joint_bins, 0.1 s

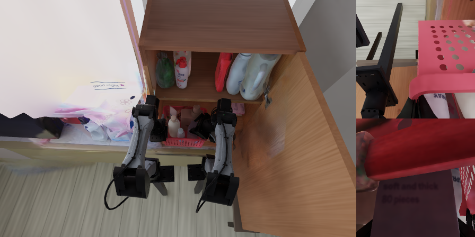R joints -13 54 47 -71 -40 108, 178 -70 157, 31 59 -75, -89 45 -1, 50. L joints -8 61 56 -83 18 -92, 139 67 145, -3 -31 -95, 99 -10 0, 4. Camera -196 11 972, 46 -1 -89, -5 -100 -1

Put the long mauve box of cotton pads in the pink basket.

128 128 128 128 128 128 161 128 128 128 128 128 128 0
